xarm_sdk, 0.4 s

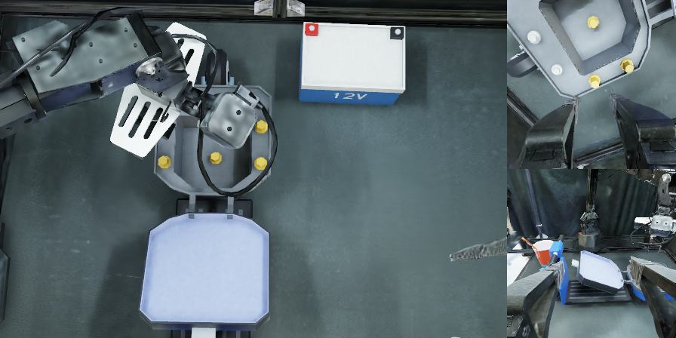R -1 -170 308, 1 100 4, 100 -1 1, 69. L 218 136 153, 0 1 -100, -91 42 1, 31. Camera 9 18 883, 19 1 -98, 2 -100 -1
right.set_servo_cartesian([-0.6, -170.2, 308.2, 15.0, -87.6, -105.5])
right.set_gripper_position(842)
left.set_servo_cartesian([218.2, 135.6, 152.6, 179.6, 0.4, -114.7])
left.set_gripper_position(378)

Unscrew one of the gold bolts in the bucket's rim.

right.set_servo_cartesian([-0.6, -170.2, 308.2, 14.9, -87.6, -105.4])
left.set_servo_cartesian([219.2, 142.2, 125.8, 179.2, 0.8, -167.6])
